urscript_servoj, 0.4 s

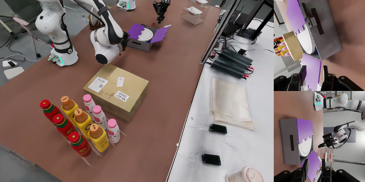R joints 21 9 -28 -140 77 91 121, 422 -313 231, -9 97 -20, -1 20 98, 30. L joints -6 17 -15 -134 -96 130 -102, 481 183 142, 10 -88 -47, 30 48 -83, 35. Camera 846 -1122 841, -22 55 -80, 90 44 6
servoj([0.3624, 0.1547, -0.4932, -2.4521, 1.3399, 1.5856, 2.1123]) # right
rq_move(166) # right
servoj([-0.0981, 0.3002, -0.2671, -2.3316, -1.6738, 2.2764, -1.7880]) # left
rq_move(151) # left

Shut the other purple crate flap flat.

servoj([-0.0846, 0.4006, -0.2285, -2.1504, -1.5222, 2.2362, -1.7635]) # left
rq_move(164) # left
